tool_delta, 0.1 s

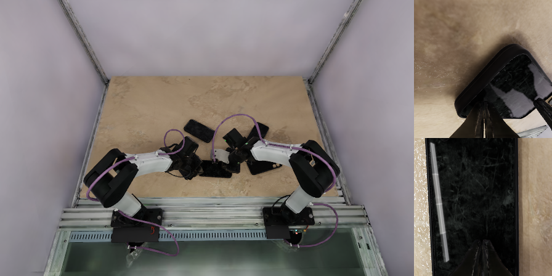R 83 945 387, -40 92 4, 10 0 100, 0. L -19 946 367, 52 85 8, 65 -46 61, 0. Camera 970, 1 87 49, 100 -1 0

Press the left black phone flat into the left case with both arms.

R486494507501494500500 L506500511498502501500
